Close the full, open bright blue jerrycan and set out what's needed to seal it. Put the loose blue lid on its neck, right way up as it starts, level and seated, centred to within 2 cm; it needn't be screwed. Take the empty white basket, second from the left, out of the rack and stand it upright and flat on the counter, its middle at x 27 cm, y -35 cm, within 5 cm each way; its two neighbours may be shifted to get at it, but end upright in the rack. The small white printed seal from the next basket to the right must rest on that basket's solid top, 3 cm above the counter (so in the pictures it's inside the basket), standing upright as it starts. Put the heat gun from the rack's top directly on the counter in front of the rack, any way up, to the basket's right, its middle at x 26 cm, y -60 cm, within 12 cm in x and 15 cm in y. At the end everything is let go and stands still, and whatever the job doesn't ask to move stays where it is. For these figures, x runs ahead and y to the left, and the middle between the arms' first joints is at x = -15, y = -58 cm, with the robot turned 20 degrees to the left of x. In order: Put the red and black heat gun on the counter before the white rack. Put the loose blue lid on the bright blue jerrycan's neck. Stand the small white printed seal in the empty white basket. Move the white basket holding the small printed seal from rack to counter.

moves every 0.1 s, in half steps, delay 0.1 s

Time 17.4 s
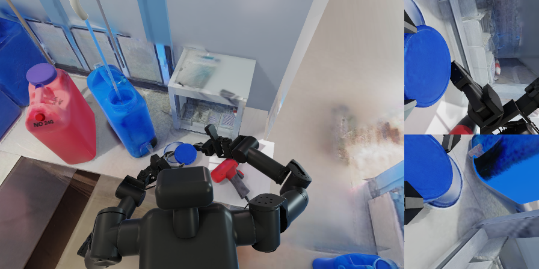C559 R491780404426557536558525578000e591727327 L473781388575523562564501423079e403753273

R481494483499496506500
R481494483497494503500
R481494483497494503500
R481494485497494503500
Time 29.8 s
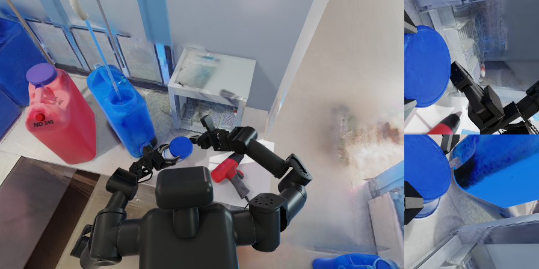C559 R486757405427557537559526576000e589724332 L467759389576524561563498422078e396749275

R459382492e466494533 L480380508506504501500
R457380490501498506500 L480380506506504499500
R460380488 L481380504504504499500
R460380488501496504500 L481380504
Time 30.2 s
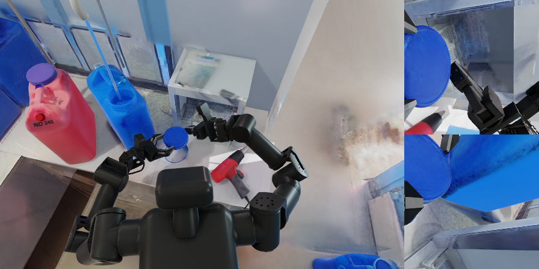C559 R481734406428557539561525575000e583719340 L461735391577524559561498421078e392746284

R458380488501496506500 L481378504506504499500e495486558
R458380488501496506500 L481378504506504499500e497484565
R458382486501496504500 L481378502504504499500
R456382488501496504500e453448544 L479378501504504499500
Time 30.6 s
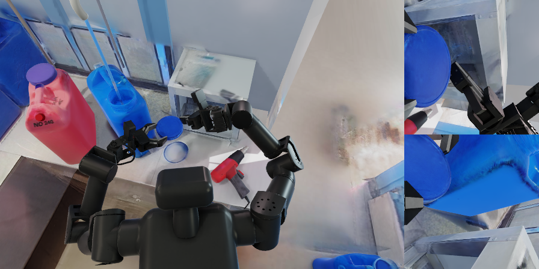C559 R477715407428556541562525574000e577712347 L457716392578524558560499420079e390742294

R454382487501494504500e451442542 L477378503504504499500
R451384489499496504500 L474380504504506499500
R447386490 L470382505507506497500
R437394496501498504500 L460390511504508499500
